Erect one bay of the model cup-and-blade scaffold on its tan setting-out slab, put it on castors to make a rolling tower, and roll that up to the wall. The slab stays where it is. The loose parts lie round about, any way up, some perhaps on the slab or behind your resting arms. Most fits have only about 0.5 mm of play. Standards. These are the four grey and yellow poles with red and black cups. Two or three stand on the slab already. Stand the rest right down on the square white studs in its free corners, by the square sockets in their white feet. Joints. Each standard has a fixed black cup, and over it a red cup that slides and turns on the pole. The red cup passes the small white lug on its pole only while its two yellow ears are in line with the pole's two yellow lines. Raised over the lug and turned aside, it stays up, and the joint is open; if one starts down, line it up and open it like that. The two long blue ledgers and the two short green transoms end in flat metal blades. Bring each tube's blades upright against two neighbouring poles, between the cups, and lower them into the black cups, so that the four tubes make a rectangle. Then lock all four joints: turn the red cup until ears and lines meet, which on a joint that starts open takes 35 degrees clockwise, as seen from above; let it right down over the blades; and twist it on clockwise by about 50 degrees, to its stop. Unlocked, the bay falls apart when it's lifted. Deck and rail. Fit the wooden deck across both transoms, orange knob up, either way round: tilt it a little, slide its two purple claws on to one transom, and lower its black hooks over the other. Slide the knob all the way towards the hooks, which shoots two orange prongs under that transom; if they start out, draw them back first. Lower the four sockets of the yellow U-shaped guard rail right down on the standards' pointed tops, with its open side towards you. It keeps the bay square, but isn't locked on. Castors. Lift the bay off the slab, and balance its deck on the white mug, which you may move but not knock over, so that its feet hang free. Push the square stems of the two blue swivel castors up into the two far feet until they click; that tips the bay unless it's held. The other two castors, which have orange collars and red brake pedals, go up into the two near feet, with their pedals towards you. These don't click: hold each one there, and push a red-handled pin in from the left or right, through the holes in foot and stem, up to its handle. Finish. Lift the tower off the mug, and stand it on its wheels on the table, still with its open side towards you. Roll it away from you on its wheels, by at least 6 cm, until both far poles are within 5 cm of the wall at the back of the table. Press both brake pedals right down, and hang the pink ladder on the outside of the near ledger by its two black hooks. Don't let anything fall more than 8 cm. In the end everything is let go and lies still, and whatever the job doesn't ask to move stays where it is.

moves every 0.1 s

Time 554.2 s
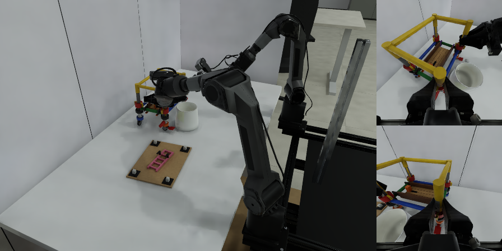C533 R493631524407533514515500599014 L478631487491564576599502511015

R502506502 L501507500
R502506502 L501507500
R502506502 L501507500
R502506502 L501506500
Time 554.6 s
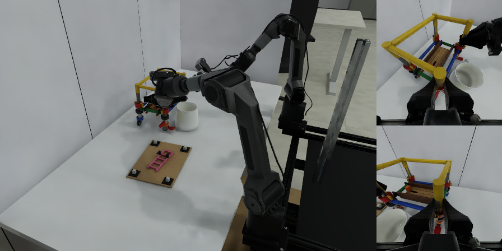C533 R493631524407532514515500599014 L478631487491564576599502511015

R502505502 L501505499
R502505501 L501505499
R502505501 L501504499
R501505501 L501504499
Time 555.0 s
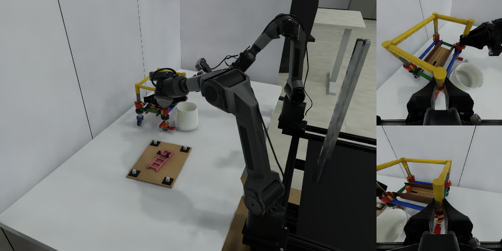C533 R493631524406532515515500599014 L478631487491564576599501511015

R501505501 L501504499
R501504501 L501503499
R501504501 L501503499
R501504501 L501503499
R501504500 L502503499
R501503500 L502503499
R501503500 L501503499
R501503500 L501503499
R501503500 L501502500
R501503500 L501502500
R501503500 L501502500
R501503500 L501502499
R501502500 L501502500
R501502500 L501502500
R501502500 L501502500
R501502500 L501502500
R501502500
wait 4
R497502502 L498502501
R494503503499500498490 L495503502
R489503505 L489502505
R484502508 L483501507
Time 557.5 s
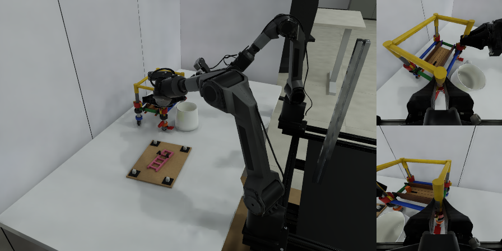C533 R491631525407533515516500599014 L476631488490564577599501512015

R482502508 L481501508
R482502509 L482501507
R481502508 L482501507
R481502509500499500490 L482501507
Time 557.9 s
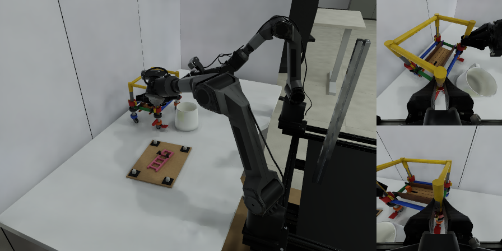C533 R486631528407533515516501599014 L470631490490563577599501513015

R481502509 L482501507
R481502509 L482501507
R483502508 L483501506
R485502507 L486501505
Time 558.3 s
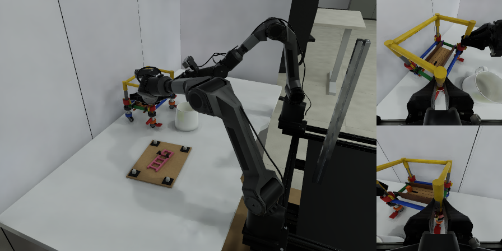C533 R480631530406532514515501599014 L464631493490563577599501513015

R487502506 L488501504
R491503505 L492501503
R492503504 L493501502
R492502504 L493501503
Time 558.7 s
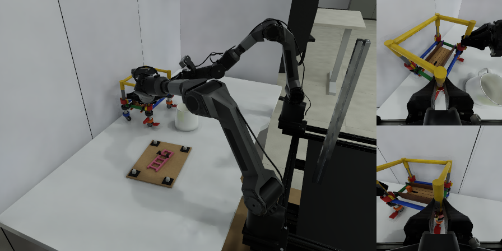C533 R477631532406532514515501599014 L461631494490564577599501513015

R491502505 L492501503
R490503505 L491501503
R492503504 L494501502
R495502503 L496501501
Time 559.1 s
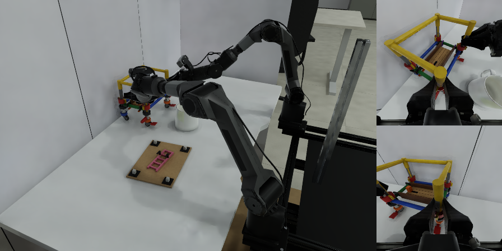C533 R474631533407532514515501599014 L459631495490564577599500513015

R497503502
R498503502
R498503502
R498503502
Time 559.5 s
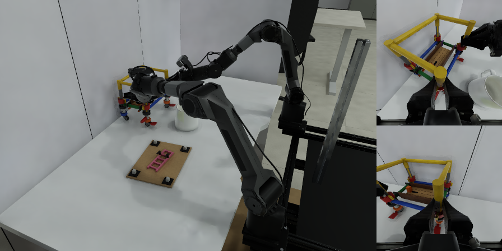C533 R474631533407532514515501599014 L459631495490564576599500512015

R499503501
R500502501
R500502500
R500502500
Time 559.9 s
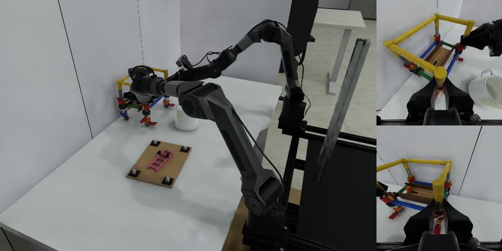C533 R474631533406532514515501599014 L459631496490564576599500512015

R500502500
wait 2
R500499500500500500505 L500499499500500500505
R500497500 L500497499
R500498500500501500521 L500497499500500500521
R501498500500500500521 L500497499500500501521
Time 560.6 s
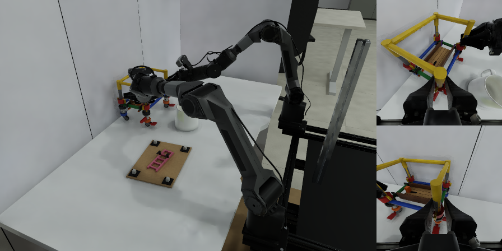C533 R474631534407533515516500599028 L459632495492565576599499512028

R500498499500500500512 L500497500500500501512
R500497496 L499492501
R500497495 L499488501502499502500
R500497494 L499487501503499502500
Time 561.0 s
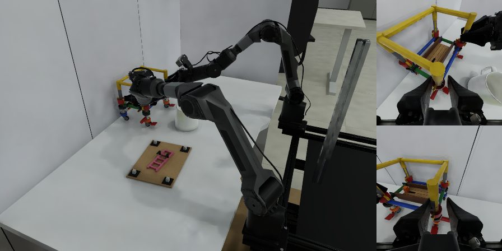C533 R474631535407533515516500599034 L459635495493566574599498511034

R512494492 L500480492503499502500
R525491490 L501473482502499502500
R531498490500494496500 L507483479501495501500
R531505491500490492500 L513498480499490500500
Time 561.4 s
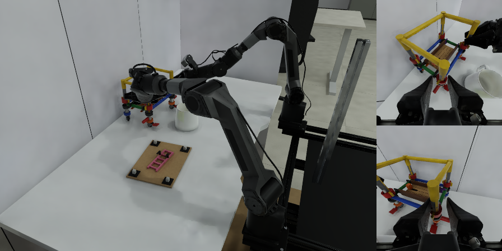C533 R481631532408537512513500599034 L461630489490567574599499514034

R524514493500486489495 L517518488497486500495
R520523496500485487495 L519528496497483500495
R514521498500490489490 L513519500498488501490
R513531500500490487490 L507518503499490501490
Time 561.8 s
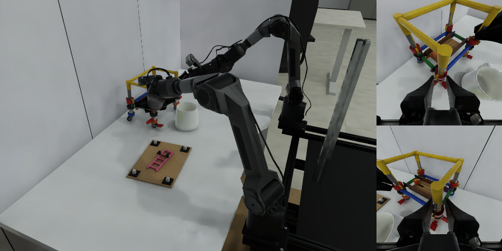C533 R485633529410544497496500600024 L467637488480569570596499529026

R513540502501491484490 L505523503498492501490
R509530503500493488490 L505524502498494500490
R505534502500496489491 L507529504497497499490
R503539502501498490491 L507530506496500498491
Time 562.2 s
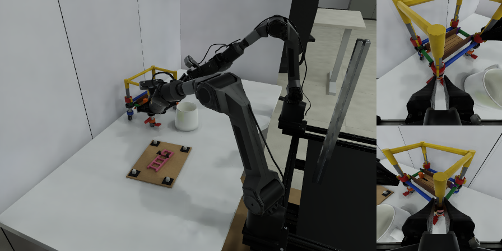C533 R484635528412547490488500599018 L467642488474570567593500536013

R502542502501499490495 L504522509498500499492
R506541501501499490495 L502512507500500500494
R507541499500499490495 L498507507501499501495
R507544497500500489505 L497504507
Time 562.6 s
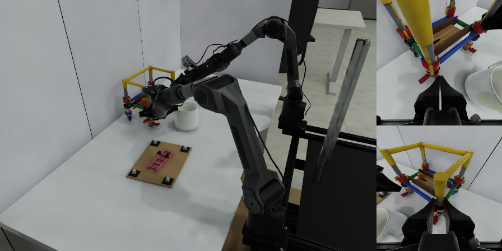C533 R482635530412546490487498599018 L468648489476571566594499535000

R506545497500500489500 L497504508
R506545497499500489500 L497504508
R506546496499500489500 L496503509
R507547495499500489500 L495501508
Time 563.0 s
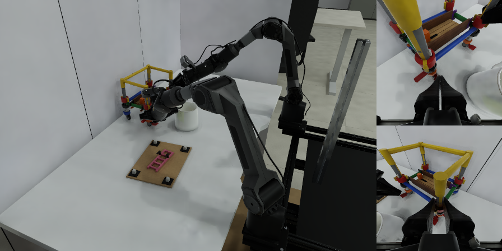C533 R480635531411544490488497599018 L468651490476572565593499535000

R510547495499500488500 L496499507
R512547494499500488500 L497497506
R514547493499499487500 L497496506
R514547493499499487500 L497495505
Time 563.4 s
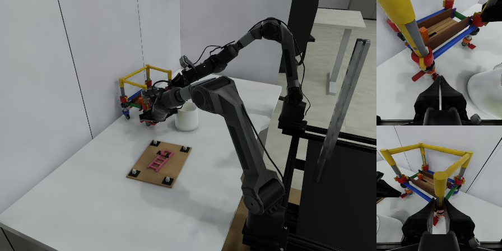C533 R479635531410543491488497599018 L468652491476572565594499535000

R514547493499499487500 L498495505
R514547493499499487500 L498495505
R515547493499499487500 L498496504
R515547493499500487500 L499498502
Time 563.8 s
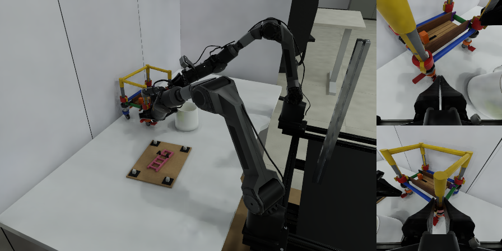C533 R479635531410543491488497599018 L467650492475571566593500536000

R515547493499500487500
R515547493499499487500
R515547493499499486500
R515547493498499486500
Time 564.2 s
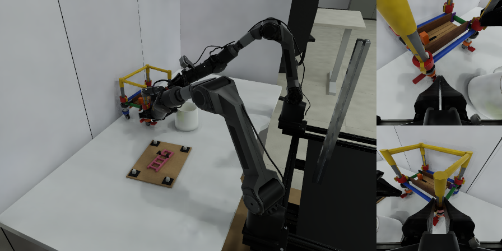C533 R478635531410543491488497599018 L467650492474570566593500536000

R515547493499499486500
R500500500500500500500 L500500500
hold
R502511499
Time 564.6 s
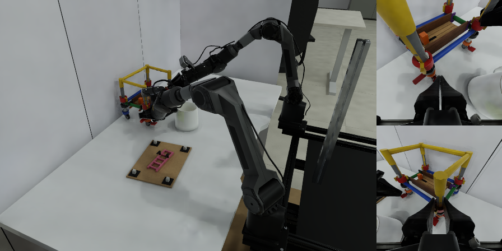C533 R478635531410543490488497599018 L467650492474570566593500536000

R503513497500499497500
R503513497500499497500
R503513496500499497500
R503513497500499497500
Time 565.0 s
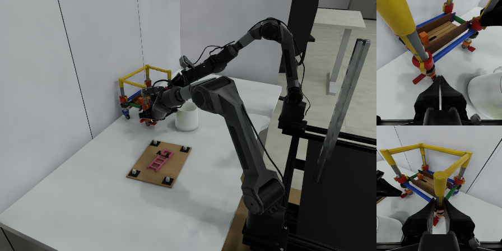C533 R478635531410543491488497599018 L467650492474570566593500536000

R503512496500499497500
R503512497500499497500
R503512497500499497500
R503512497500499497500
R503511496500499497514
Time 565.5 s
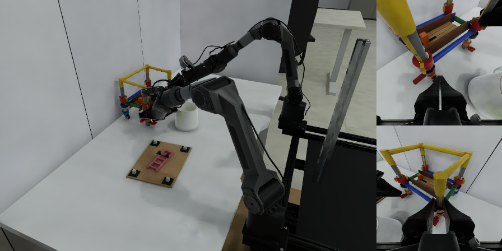C533 R478635531410543491488497599018 L467650492474570567593500536000

R503509496500499497500
R503505496500499497500
R504501497499499497494
R508498498499500497500
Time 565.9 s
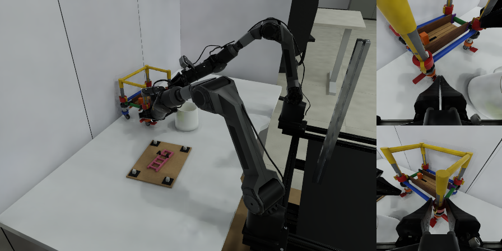C533 R479635531411544491488496599027 L467650492474570566593500536000

R511495499498500497504
R515493499498500498506
R517490499
R516489502
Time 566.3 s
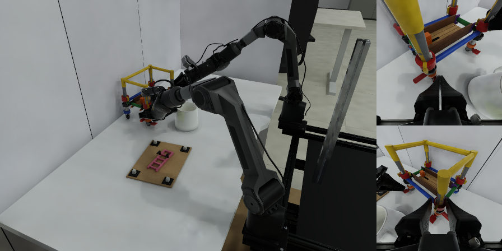C533 R483635530413548490487497599031 L467650492474570566593500536000

R510489502
R507487501
R503476499498499506500
R502470497498498508500
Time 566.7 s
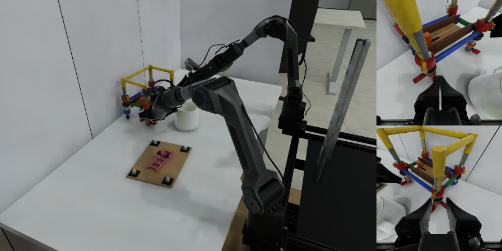C533 R487640532416554492489497599031 L467650492474570566593500536000

R503467497498498508500
R502467496498498508500
R500467494498498509500
R498469494498498509500
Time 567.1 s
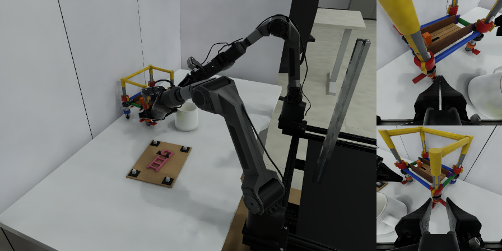C533 R490638533416554493489497599031 L467650492474570566593500536000

R496471494498498509500
R495471494498498509500
R494470494498498509500
R494470494499498509500
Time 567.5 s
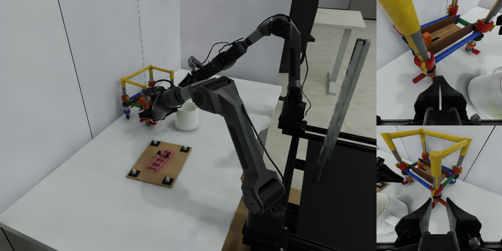C533 R490636533415552493489497599031 L467650492474570566593500536000

R494475495498498508500
R495482496499498505500
R496489498499499503500
R498495499
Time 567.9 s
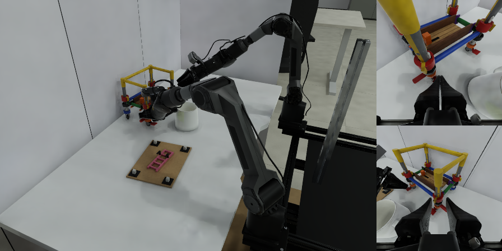C533 R489631532413548491488498599031 L467650492474570566593500536000

hold
hold
hold
R499502499500501501511 L502491493
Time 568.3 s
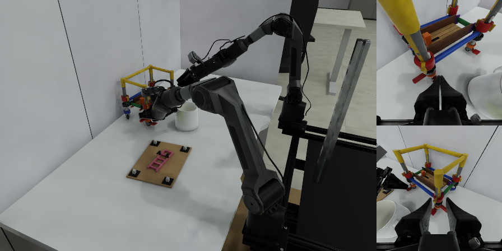C533 R489631532412547491488498599031 L467650492474570566593500536000

R499504497499502502511 L504482487
R499506496499503502505 L504479487500496500500
R500510495499503502500 L502480489501493500500
R500514494498504502500 L500483491501491500500
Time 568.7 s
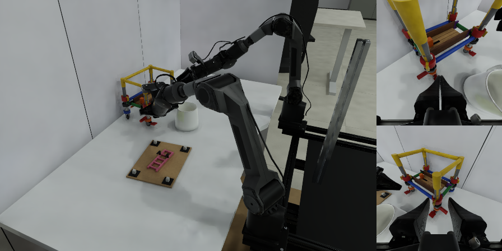C533 R488630532410544494492498600041 L468645490473570566593500538000

R500517493497506503500 L500484494501490501500
R500516494498504502500 L499485496501490501540
R501512496 L497487498501491502540
R501509497 L497489499501491502529
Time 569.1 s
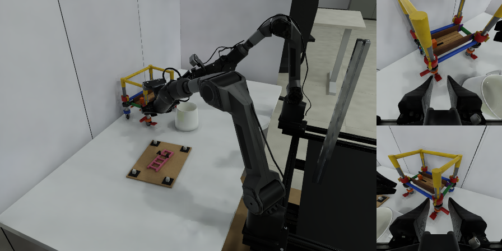C533 R488632531408540498498500600041 L469642488467571562588500548035

R501509496 L496488500502491502510
R502510496 L496486501503491502500
R502510496 L496483502503492502500
R501508497 L496481503504491502500
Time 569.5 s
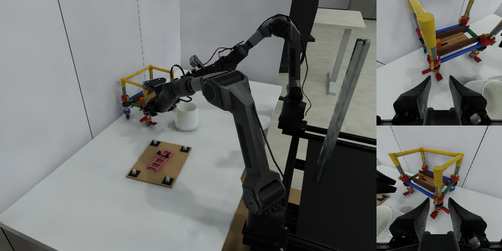C533 R488633531408540498497500600041 L468641488461572558583500555041

R501505498 L496480504504490502500
R500502499 L496481503503488502500
L497482502502488501500
L497483501502488501500
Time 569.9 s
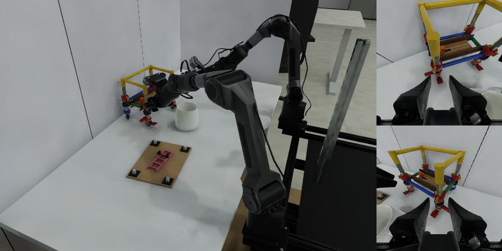C533 R488634530409541497497500600041 L467636489452570553575500566041

L497484501502488501500
L496484501502488501500
L496486501502488501500
L498491501501492501500
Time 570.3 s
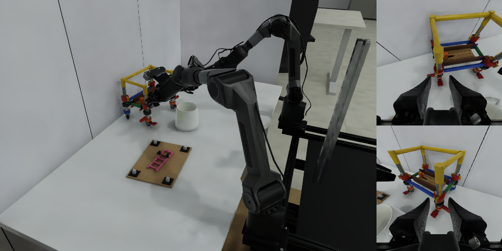C533 R488634530409541497497500600041 L466631490445568548565500576041

L496497502500494501500
L495501503500495500500
L493502504500494500500
L494502504500495500500
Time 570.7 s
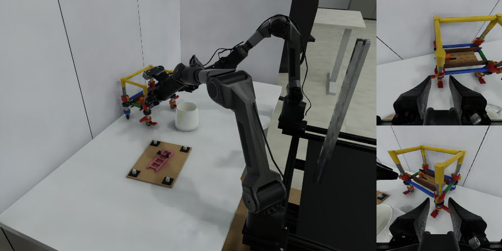C533 R488634530409541497497500600041 L464632491442568544560500580041

L496500503500497501500
L498500501
hold
hold
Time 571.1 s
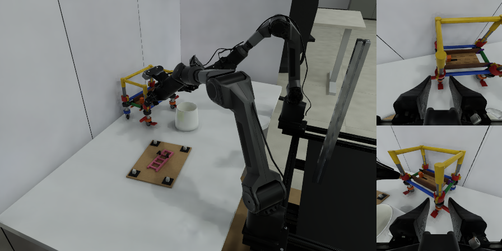C533 R488634530409541497497500600041 L464632492440568543558500581041

hold
hold
R495501500 L496503503
R491503500 L492505505
R491502500 L493504504
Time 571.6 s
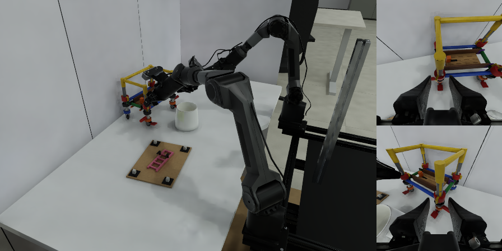C533 R487635530409542497497500600041 L463633493440568543558501581041

R490500501 L492504503
R490500501 L492504504
R490500501 L491504504
R490501501 L492505504
